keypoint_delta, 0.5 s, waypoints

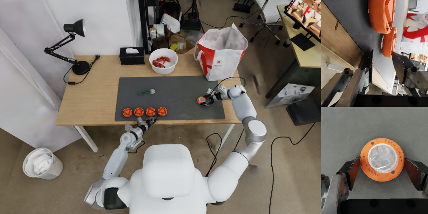R 299 1249 790, -59 76 25, 39 0 92, 67. L -40 1239 642, 58 39 71, 25 -92 30, 31. Camera 1262, -1 86 51, 100 1 0

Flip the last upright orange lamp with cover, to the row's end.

R464439472504499496484500481 L517458487516433494527460510
